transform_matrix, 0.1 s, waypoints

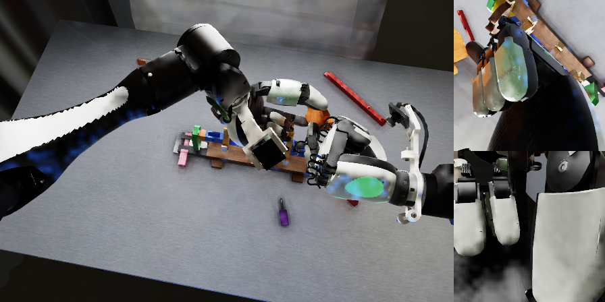R 445 -106 230, 69 39 -61, 37 -91 -17, 29, tips 39 100 68, 42 48 77, 24 77 -1, 40 74 -13, 55 71 -26. L 474 -81 212, 39 -91 -17, 1 19 -98, 51, tips 18 -110 85, 21 -36 91, 15 -74 14, 32 -73 3, 49 -72 -7. Camera 152 16 750, 40 6 -92, 14 -99 0
right matrix: 0.628 0.367 0.687 0.445 0.108 -0.915 0.390 -0.106 0.771 -0.170 -0.614 0.230; gripper: 0.029; thumb: 0.039 0.100 0.068; index: 0.042 0.048 0.077; middle: 0.024 0.077 -0.001; ring: 0.040 0.074 -0.013; little: 0.055 0.071 -0.026
left matrix: -0.921 0.014 0.389 0.474 -0.380 0.185 -0.906 -0.081 -0.085 -0.983 -0.165 0.212; gripper: 0.051; thumb: 0.018 -0.110 0.085; index: 0.021 -0.036 0.091; middle: 0.015 -0.074 0.014; ring: 0.032 -0.073 0.003; little: 0.049 -0.072 -0.007

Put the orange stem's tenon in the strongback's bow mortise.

right matrix: 0.629 0.365 0.687 0.451 0.109 -0.916 0.387 -0.102 0.770 -0.168 -0.615 0.223; gripper: 0.026; thumb: 0.039 0.101 0.069; index: 0.042 0.047 0.077
left matrix: -0.919 0.012 0.394 0.474 -0.385 0.190 -0.903 -0.081 -0.085 -0.982 -0.170 0.212; gripper: 0.006; thumb: 0.018 -0.111 0.085; index: 0.021 -0.035 0.091
